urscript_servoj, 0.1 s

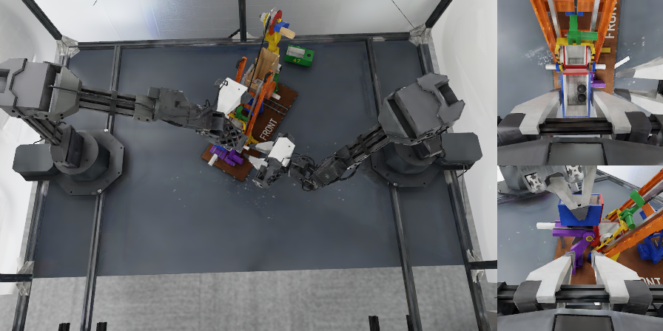R joints 18 22 40 63 -59 -29, -2 -13 89, 50 82 -29, 86 -51 4, 24. L joints -1 9 14 18 61 -67, 31 60 126, 22 -14 -97, -53 -85 0, 38. Camera -319 -13 968, 30 1 -95, -2 -100 -1
servoj([0.3137, 0.3793, 0.6948, 1.0937, -1.0262, -0.4991]) # right
rq_move(157) # right
servoj([-0.0247, 0.1538, 0.2471, 0.3101, 1.0572, -1.1769]) # left
rq_move(99) # left

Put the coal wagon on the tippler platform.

servoj([-0.0197, 0.1577, 0.2531, 0.2963, 1.0488, -1.1676]) # left
rq_move(255) # left
